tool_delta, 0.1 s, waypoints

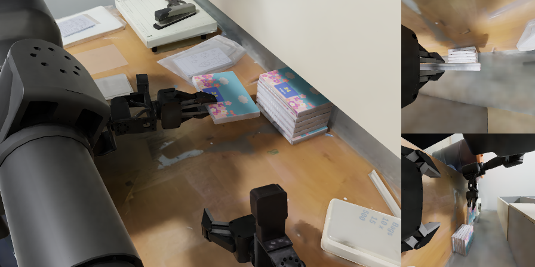R 60 595 454, -30 26 92, 95 1 31, 106. L 21 604 750, 97 6 25, 6 -100 2, 18. Camera 727, 0 68 73, 100 0 0

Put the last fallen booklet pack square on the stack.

R500500499499500500501 L492522568498509500482
